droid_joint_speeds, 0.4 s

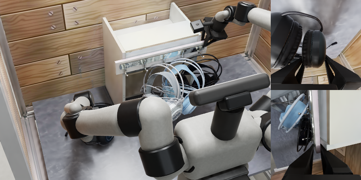R joints 38 136 61 -100 53 12 -62, 541 -269 374, 25 26 -93, 97 -5 24, 19. L joints -50 32 -67 -59 -96 -35 -22, 531 251 87, 37 9 -92, 6 99 12, 53. Camera -433 366 1235, 67 -23 -71, -33 -94 0

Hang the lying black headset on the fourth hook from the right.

[0.00, 0.00, 0.00, 0.00, 0.00, 0.00, 0.00, 0.90, -0.04, 0.56, -0.37, -0.72, 0.26, 0.30, -0.19, 0.86]
